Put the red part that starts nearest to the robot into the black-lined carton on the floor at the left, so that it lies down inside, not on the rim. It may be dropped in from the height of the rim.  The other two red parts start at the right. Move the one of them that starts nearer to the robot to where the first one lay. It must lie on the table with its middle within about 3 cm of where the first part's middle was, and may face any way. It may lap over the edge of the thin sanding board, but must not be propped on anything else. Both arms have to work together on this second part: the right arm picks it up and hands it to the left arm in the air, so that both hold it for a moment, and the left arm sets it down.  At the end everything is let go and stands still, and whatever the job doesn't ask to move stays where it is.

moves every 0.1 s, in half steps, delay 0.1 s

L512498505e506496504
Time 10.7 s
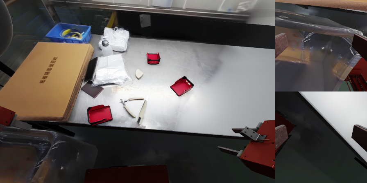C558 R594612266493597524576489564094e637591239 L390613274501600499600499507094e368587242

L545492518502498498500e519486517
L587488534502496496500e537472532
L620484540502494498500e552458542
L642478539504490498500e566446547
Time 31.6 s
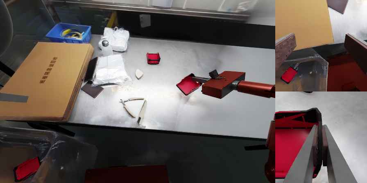C558 R579610341459562567585500552004e621605238 L409580291525591535596481481070e373573250

hold
hold
R480500499498496500497e490500506
R422506494498490500497e461504516
R351508483498480500497e425512523
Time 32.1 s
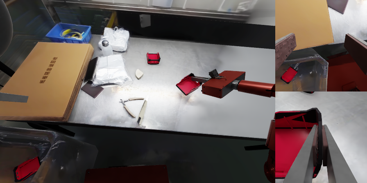C558 R573611340457563565584501555004e615605240 L409580291525591535596481481070e373573250

R297502465500472498497e393512527
R266490445502468498497e373508524
R257478425502466498497e365500516
R272466411506468498497e368494506
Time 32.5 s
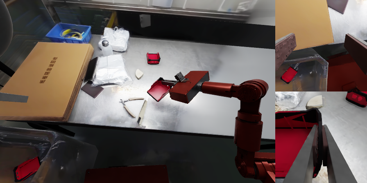C558 R525609329444563553569499573004e593606244 L409580291525591535596481481070e373573250

R306462411508474498497e384492497
R351464423506480498497e408488492
R412476450504486500497e444492493
R469490481e480498495
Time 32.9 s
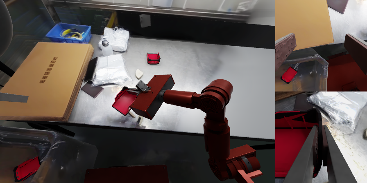C558 R492602313436562546556496583004e573604244 L409580291525591535596481481070e373573250

R496498498
hold
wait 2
L516502507e508498504
L557508521500508502500e528496511
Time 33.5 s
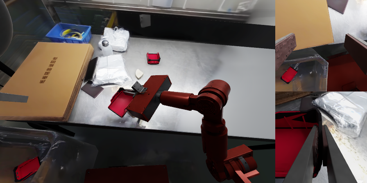C558 R492602312436562546556496583004e571604244 L410581291525590535596481481070e375573251

L609514533502518502500e549492518
L650522539506524504500e569490523
L677530536510526508500e585488524
L687532529514528511500e591484520
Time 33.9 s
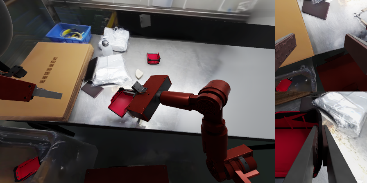C558 R492602312436562546556496583004e571604244 L441586299527590534593486465070e387571254

L681530518518530511500e589484514
L658528509520528509500e580486508
L622520504518522507500e562488503
L572512501512512507500e538490502
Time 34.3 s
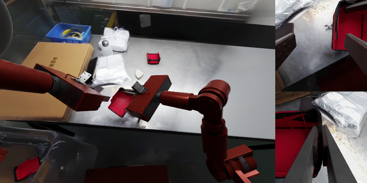C558 R492602312436562546556496583004e571604244 L476592302528587541584499445070e403568256

L528504499506504502500e514496501
L504500500
hold
hold
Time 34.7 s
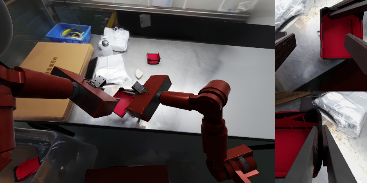C558 R492602312436562546556496583004e571604244 L478593302528587542583501444070e406567256

hold
L502510500500500500462
L502518502500500500462
L502518502500500500479
L502516502500500500495e518528491
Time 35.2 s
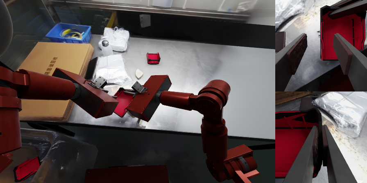C558 R492602312436562546556496583004e571604244 L479595303528586542583501444035e407570256

L502514502e522530491
L504514502
L502512502
L502512502
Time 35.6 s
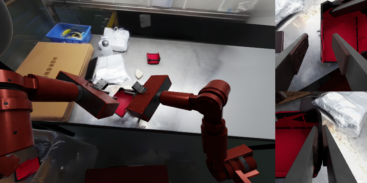C558 R492602312436562546556496583004e571604244 L479598303528586542583500444033e408573255

L502510502
L502508502
L502508502e510512494
L500508502e510514494
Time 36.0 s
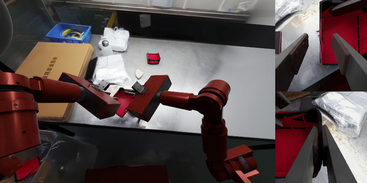C558 R492602312436562546556496583004e571604244 L479600304528586542583501444033e409575254

L502508500
L502506500
L500504502
L500504502
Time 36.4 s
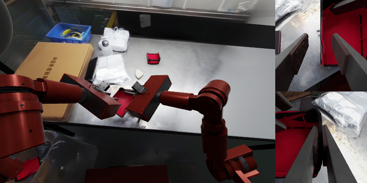C558 R492602312436562546556496583004e571604244 L479601304528586542583500444033e409577254

L502504500
L500506500
L500506502
L502504502
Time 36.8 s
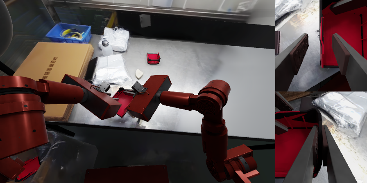C558 R492602312436562546556496583004e571604244 L480602304528586542583500444033e409577254

L500504500
L500504500
L502504502
L502504502
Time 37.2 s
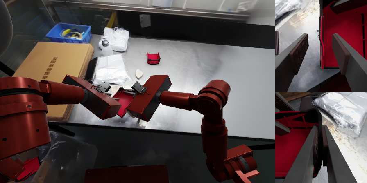C558 R492602312436562546556496583004e571604244 L480603304528586542583500444033e409578253

L500506500
L500504500
hold
hold
